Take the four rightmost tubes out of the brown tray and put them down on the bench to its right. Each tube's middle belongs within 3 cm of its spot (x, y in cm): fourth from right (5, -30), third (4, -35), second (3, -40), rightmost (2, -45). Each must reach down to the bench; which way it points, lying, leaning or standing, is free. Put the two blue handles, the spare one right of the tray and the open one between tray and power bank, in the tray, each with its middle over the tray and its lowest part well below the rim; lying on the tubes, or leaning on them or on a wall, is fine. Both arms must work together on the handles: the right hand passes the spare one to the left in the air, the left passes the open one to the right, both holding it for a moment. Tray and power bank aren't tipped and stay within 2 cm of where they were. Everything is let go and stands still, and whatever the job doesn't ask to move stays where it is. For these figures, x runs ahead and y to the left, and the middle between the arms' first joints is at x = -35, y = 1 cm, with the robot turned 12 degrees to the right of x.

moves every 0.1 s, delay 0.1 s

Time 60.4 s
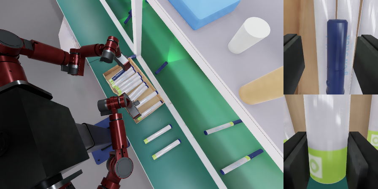C573 R487720292512599507558499419025e479656220 L467717366505600505569500428039e404678363

R500487500
R500486500
R500486500
R500486501
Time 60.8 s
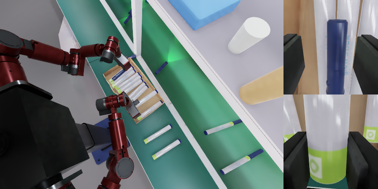C573 R486715292512599507559499419025e480655220 L467717366505600505569500428039e404678363

R501492501
R500498501
hold
hold
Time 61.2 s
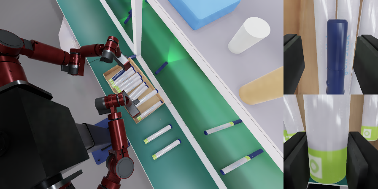C573 R486712292512599507558499419025e480654221 L467717366505600505569500428039e404678363

R500501498500499500490e502504498
R500504492500496501490e505512493
R501508485500493503490e507524486
R505510478501491504490e507534480
R512511470502493504490e506542473
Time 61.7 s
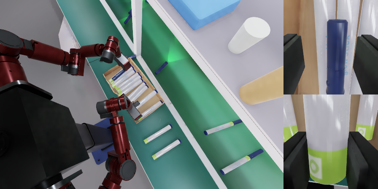C573 R487713288510599509565500424025e482661216 L467717366505600505569500428039e404678363

R521513460503497503490e503547467
R530514449503501502490e498549461
R537516436502506501490e492548458
R539519425500510500490e487544456
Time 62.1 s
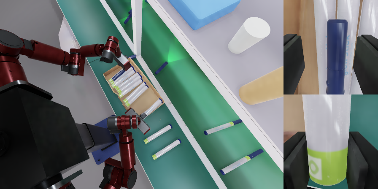C573 R499717269508599513567504426025e482679203 L467717366505600505569500428039e404678363

R535520419498513500490e485538458
R528518421497513500490e484530463
R518514435496511500490e487521471
R508509459497507500490e492512482
